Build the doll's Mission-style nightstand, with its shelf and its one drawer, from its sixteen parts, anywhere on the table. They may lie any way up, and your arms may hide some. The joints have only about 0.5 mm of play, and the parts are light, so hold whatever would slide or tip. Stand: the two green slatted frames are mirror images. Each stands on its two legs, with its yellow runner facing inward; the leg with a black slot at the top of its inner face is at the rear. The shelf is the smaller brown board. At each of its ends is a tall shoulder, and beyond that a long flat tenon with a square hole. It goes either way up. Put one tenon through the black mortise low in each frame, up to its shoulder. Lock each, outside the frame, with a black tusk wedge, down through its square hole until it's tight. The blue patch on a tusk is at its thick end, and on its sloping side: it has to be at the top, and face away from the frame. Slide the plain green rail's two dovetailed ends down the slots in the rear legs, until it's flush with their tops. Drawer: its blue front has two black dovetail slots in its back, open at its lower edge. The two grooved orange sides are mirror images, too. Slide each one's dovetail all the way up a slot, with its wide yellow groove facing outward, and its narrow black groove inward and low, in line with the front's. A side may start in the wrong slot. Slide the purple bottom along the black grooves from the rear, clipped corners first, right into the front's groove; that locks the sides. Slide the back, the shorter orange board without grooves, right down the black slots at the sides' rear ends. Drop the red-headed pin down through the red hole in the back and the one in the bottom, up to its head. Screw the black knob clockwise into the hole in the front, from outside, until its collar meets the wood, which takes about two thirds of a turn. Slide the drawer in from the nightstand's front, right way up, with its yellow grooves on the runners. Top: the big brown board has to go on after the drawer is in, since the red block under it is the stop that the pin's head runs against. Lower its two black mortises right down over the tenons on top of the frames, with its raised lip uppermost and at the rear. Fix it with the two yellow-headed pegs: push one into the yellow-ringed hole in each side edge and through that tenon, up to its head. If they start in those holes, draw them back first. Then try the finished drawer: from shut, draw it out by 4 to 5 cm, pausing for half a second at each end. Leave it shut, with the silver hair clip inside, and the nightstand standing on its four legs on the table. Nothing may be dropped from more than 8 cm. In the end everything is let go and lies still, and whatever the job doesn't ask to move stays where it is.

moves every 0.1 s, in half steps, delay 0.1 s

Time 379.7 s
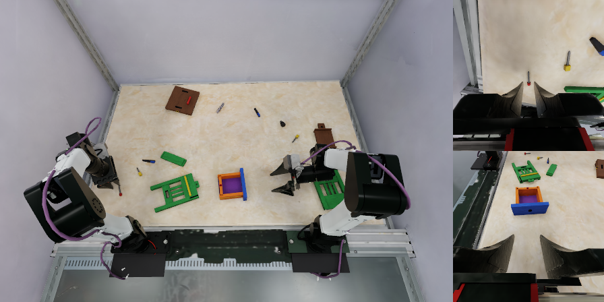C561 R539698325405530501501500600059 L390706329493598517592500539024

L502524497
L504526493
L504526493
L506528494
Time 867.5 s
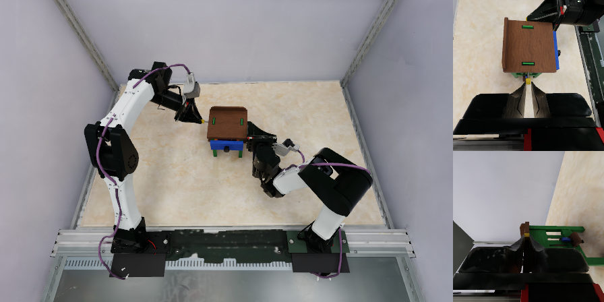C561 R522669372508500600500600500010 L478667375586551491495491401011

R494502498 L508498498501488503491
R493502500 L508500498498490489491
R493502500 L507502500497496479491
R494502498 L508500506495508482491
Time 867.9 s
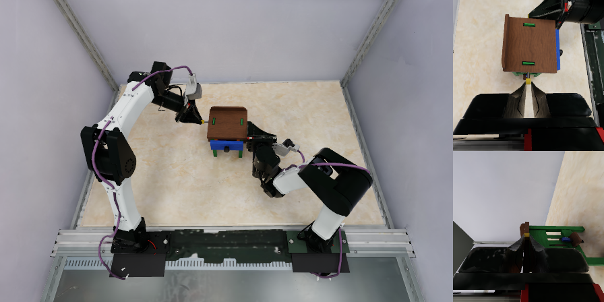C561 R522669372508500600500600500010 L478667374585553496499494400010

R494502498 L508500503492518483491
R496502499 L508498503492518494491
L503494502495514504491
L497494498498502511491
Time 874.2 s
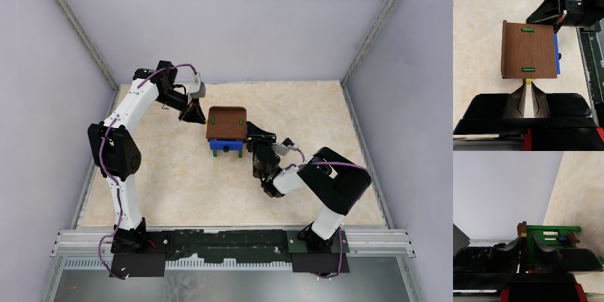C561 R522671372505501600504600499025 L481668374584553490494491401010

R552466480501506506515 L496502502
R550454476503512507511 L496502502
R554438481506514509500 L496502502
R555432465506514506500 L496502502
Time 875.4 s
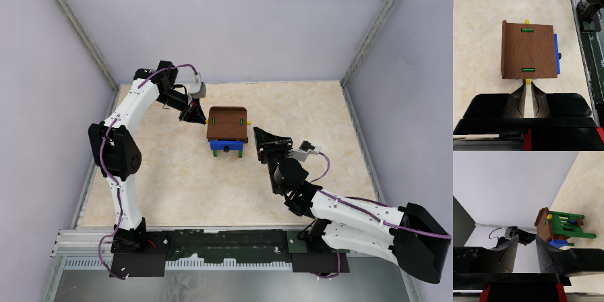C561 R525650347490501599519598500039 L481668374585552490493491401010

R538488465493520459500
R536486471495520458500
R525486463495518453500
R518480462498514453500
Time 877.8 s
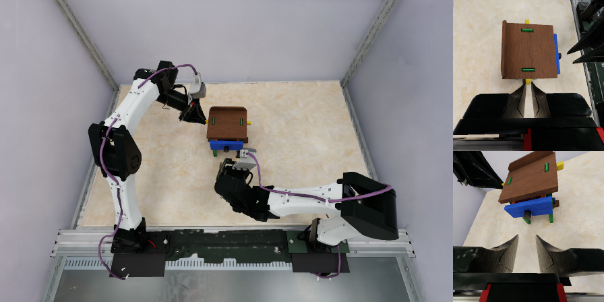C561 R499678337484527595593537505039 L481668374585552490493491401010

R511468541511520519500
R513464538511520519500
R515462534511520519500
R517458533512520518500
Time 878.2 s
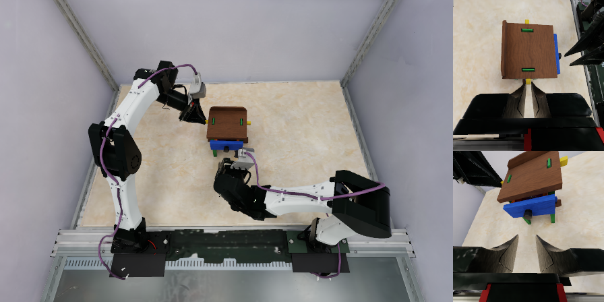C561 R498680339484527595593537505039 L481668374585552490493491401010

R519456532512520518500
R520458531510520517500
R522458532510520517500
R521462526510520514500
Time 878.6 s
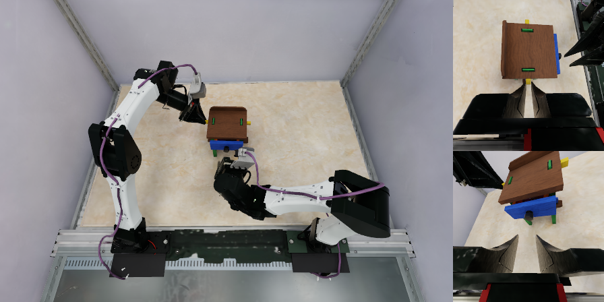C561 R498679340485525596592540504039 L481668374585552490493491401010

R518466519508516513500
R515474510506512509500
R511484505506508506500
R508488503502506504500
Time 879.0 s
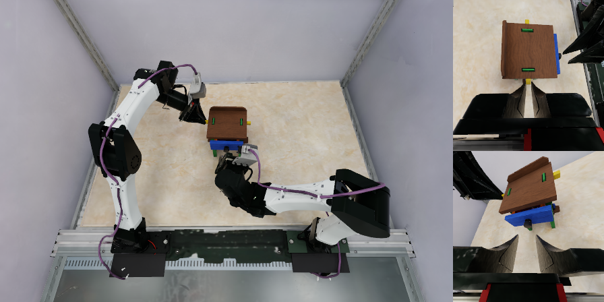C561 R499676343489522597590543501039 L481668374585552490493491401010

R504494501
hold
R499504497
R499506497
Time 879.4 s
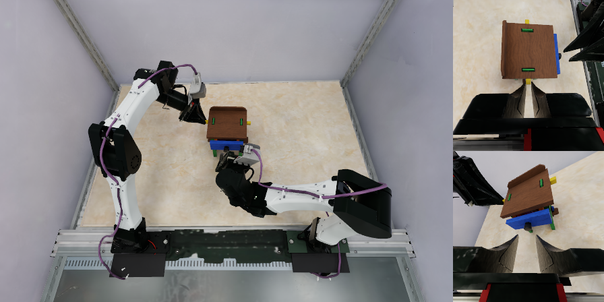C561 R500674343491520598589545499039 L481668374585552490493491401010

R499508497
R499506497
R498506499
R498504499
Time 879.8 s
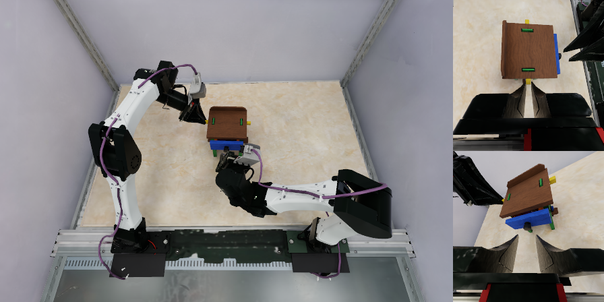C561 R500674343491520598589545499039 L481668374585552490493491401010

hold
hold
hold
R498504511
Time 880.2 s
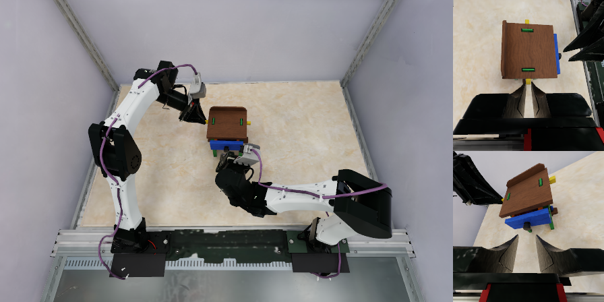C561 R500674343491521597590544499039 L481668374585552490493491401010

R497506519
R496506524
R492506519
R487508515
R486510514
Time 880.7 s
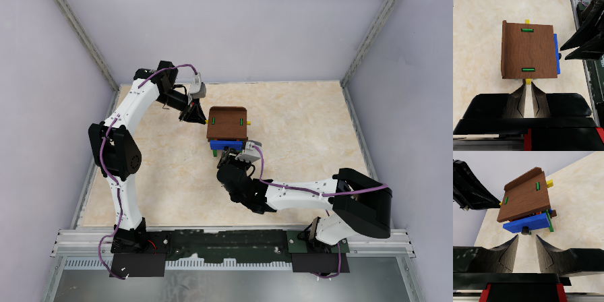C561 R502674346493521598589545497039 L481668374585552490493491401010

R485510519
R486510522500496500500
R485510519
R485508512
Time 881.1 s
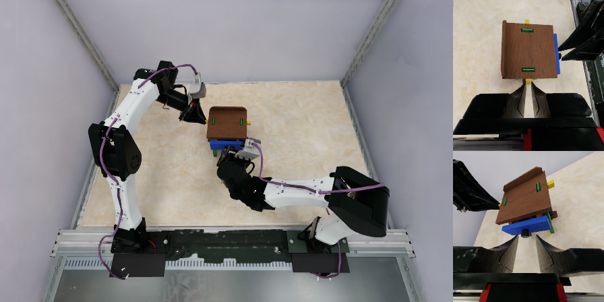C561 R501675349493521597589546496039 L481668374585552490493491401010

R487506506
R489506502
R489506502
R492506502
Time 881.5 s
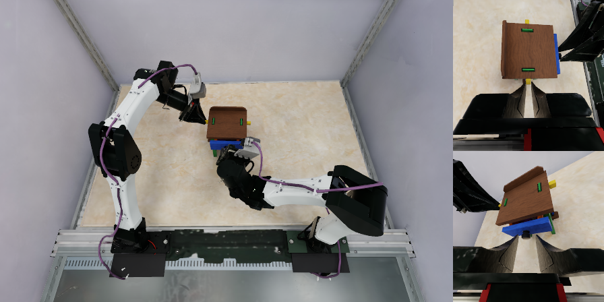C561 R500675349492521597589546497039 L481668374585552490493491401010

R494504501
hold
hold
hold
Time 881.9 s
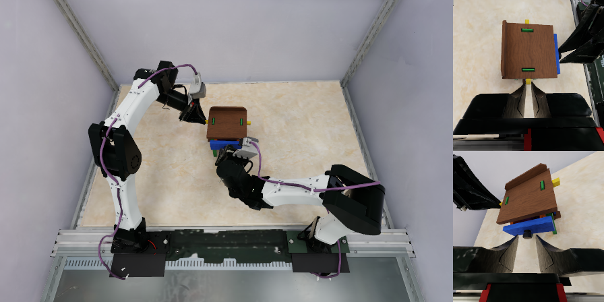C561 R499675349491521597589545499039 L481668374585552490493491401010

hold
hold
R500502500500500500469
R500502500500500500469
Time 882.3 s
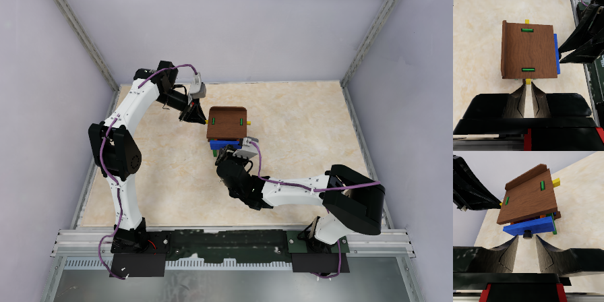C561 R499675349491521597589545499031 L481668374585552490493491401010

R500502500500500500478
R500502500500500500489
R500502500500500500489
R500500500500500500489
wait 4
R501500506
R501500510
R500500514
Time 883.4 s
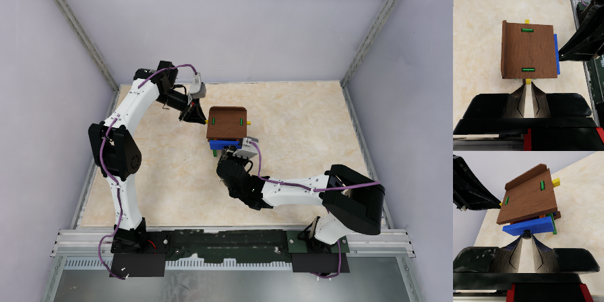C561 R499675350491521597589545499021 L481668374585552490493491401010

R501500517
R499500516
R498500518
R499502516
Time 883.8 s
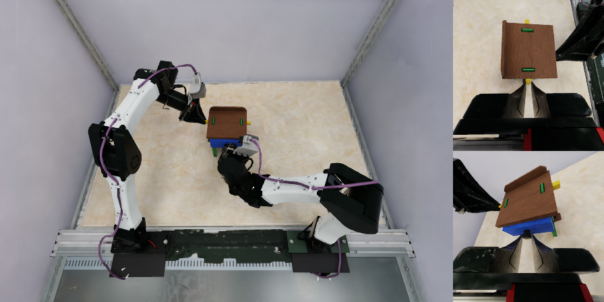C561 R500675352491521597589546499021 L481668374585552490493491401010

R498502513
R499502512
R499502512
R499502509
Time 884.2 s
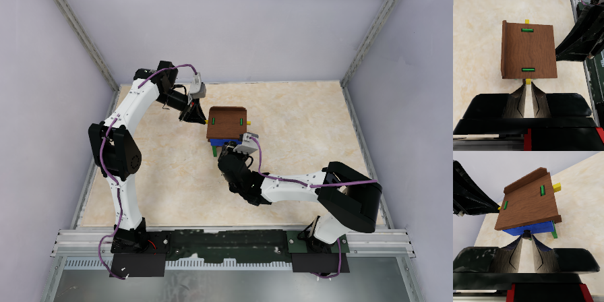C561 R500675354491520597589546499021 L481668374585552490493491401010

R498502506
hold
hold
hold
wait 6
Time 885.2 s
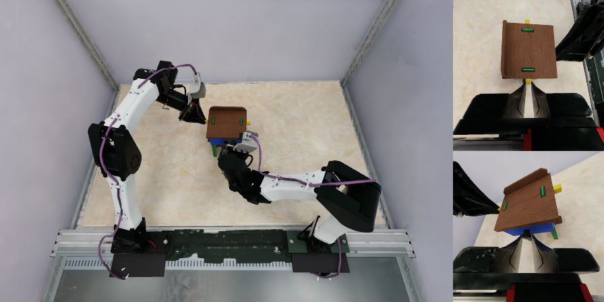C561 R499675355491521597589546499021 L481668374585552490494491401010

R500500493
R497500483
R496500478
R496502471
R500502468
R498502463
R498502460
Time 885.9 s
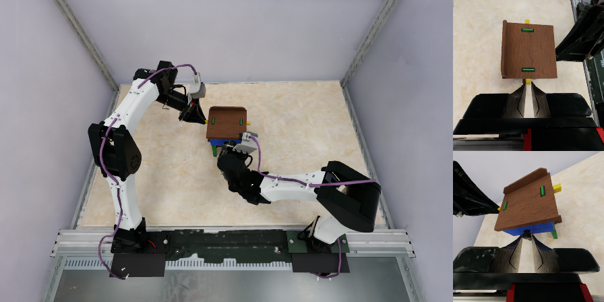C561 R499675354492521597589545498021 L481668374585552490494491401010

R499502458
R498502456
R500502454
R499502458497494501490
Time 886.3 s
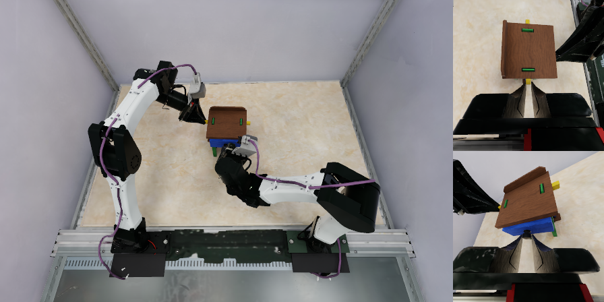C561 R499675351494520598589545496021 L481668374585552490494491401010

R499502458497494501490
R499504458499494502490
R501504460500494500490
R500504461500494500490
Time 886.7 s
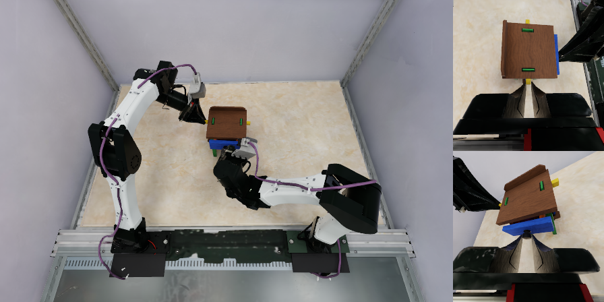C561 R499675349494521598589545496021 L481668374585552490494491401010

R501502462499494502490
R500502461499494502490
R501502460499494502490
R500502464499494502490
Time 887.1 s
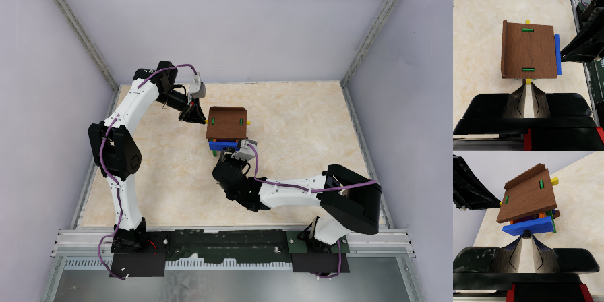C561 R499675348494521598589545496021 L481668374585552490494491401010

R502502468499494502490
R503502471499494502490
R503502471499492502490
R502502472499492502490
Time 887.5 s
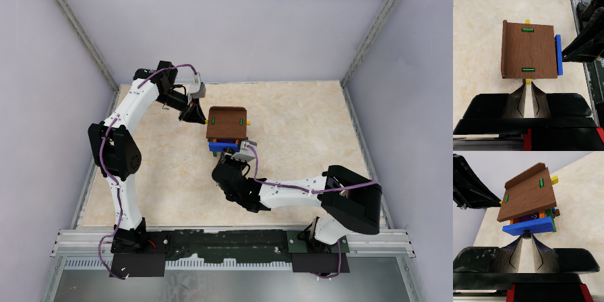C561 R499676347494521598589545496021 L481668374585552490494491401010

R501502477
R502502489
R501502498
hold
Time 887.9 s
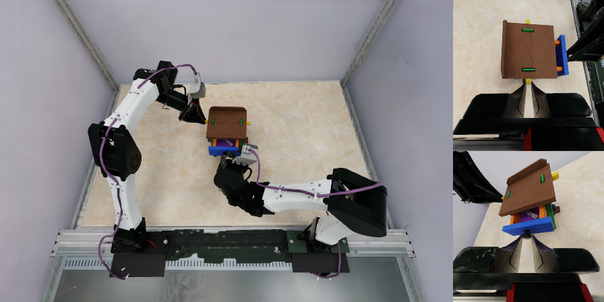C561 R499676343490521597589545499021 L481668374585552490494491401010

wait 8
R502500508
R503500514500502500490
R504500519
R504498522
R502498526499502497490
R502498530
R502498533
R503496536
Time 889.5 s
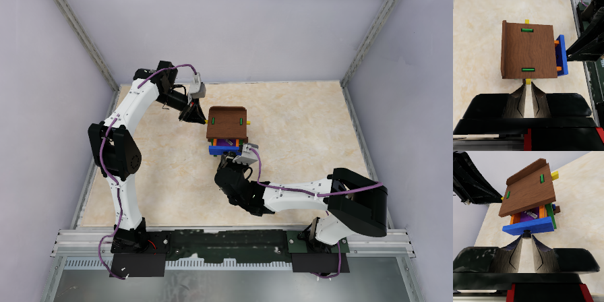C561 R499676344490521597589546499021 L481668375585552490494491401010

R502496533
R502496530
R501496527
R502496526 L501498496
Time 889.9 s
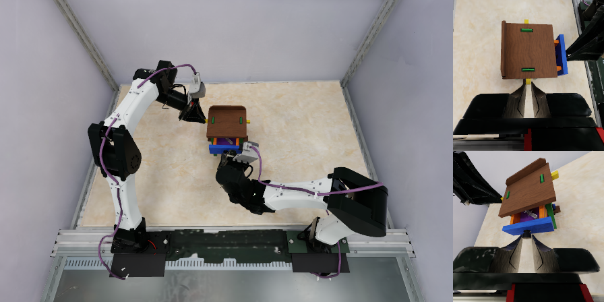C561 R499676345489522597589546499021 L481668375585552491494492401010

R500496524499506497490 L501498496
R502496526499506497490 L501500496
R502496526499506497490 L501500496
R502496526499506497490 L501500496
R502496526499506497490 L501500496
R502496526499506497490 L501498496
R502496526499506497490 L501500496
R502496526 L501500496
R502496526
R503496531499502497490
R505496535497498498490
R506496538
R505498535 L501500496
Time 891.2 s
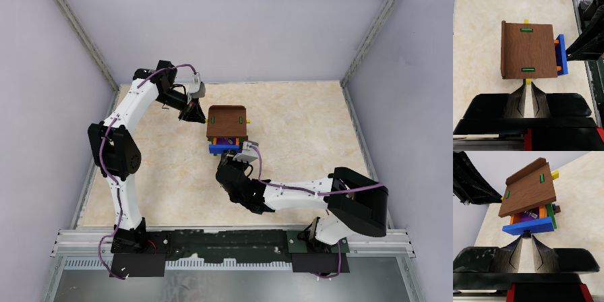C561 R499676346489522597589546500021 L481668376585552491494492400010

R504498529 L503500492
R504498527 L503500492
R505498525 L503500492
R505496525 L503500492
R505498525 L503498492
R505498525 L503500492
R505498525 L503500492
R505498525 L503500492
R505498525 L503500492
R505498525 L503500492
R505498525 L503500492
R505498525 L503500492
R505498528498498499490 L503500492
R506498531497496498490 L503500492
R504498529 L502500494
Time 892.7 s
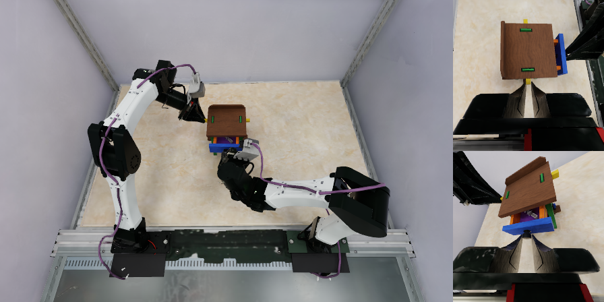C561 R499676347487523596589546501021 L480668376585552491494493400010

R505498528 L503500492
R503498524 L503500492
R504498522 L503498492
R504498522 L503500492
